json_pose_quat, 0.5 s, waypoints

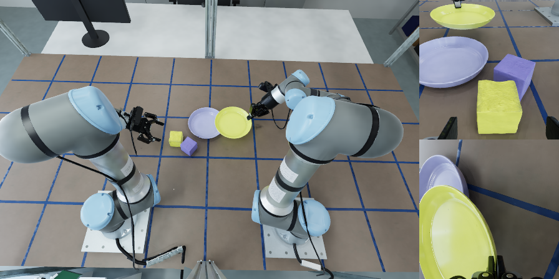R 495 -205 95, -18 57 -80, 20 -78 -60, 6. L 396 228 88, -4 -85 -53, -100 5 0, 88. Camera -113 1 996, 47 -1 -88, 2 -100 2
{"right": {"position": [0.495, -0.205, 0.095], "rotation": [0.311, -0.941, -0.124, 0.054], "gripper": 0.006}, "left": {"position": [0.396, 0.228, 0.088], "rotation": [0.350, 0.603, -0.634, 0.335], "gripper": 0.088}}

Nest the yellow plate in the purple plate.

{"right": {"position": [0.525, -0.072, 0.097], "rotation": [0.288, -0.949, -0.123, 0.039], "gripper": 0.000}}
